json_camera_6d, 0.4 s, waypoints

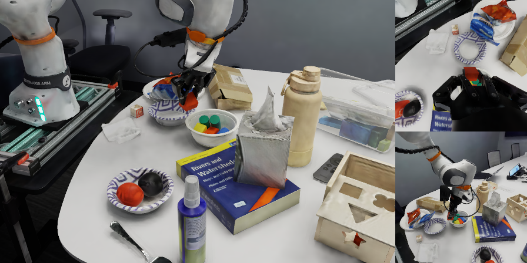R -27 -95 1029, -22 63 74, 78 -34 52, 39. Camera 577, 0 -86 -52
{"arm": {"position": [-0.027, -0.095, 1.029], "rotation": [-0.585, -0.693, 0.422, 0.782, -0.343, 0.520], "gripper": 0.039}}

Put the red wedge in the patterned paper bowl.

{"arm": {"position": [-0.079, -0.097, 1.128], "rotation": [-0.413, -0.753, 0.513, 0.898, -0.242, 0.367], "gripper": 0.000}}
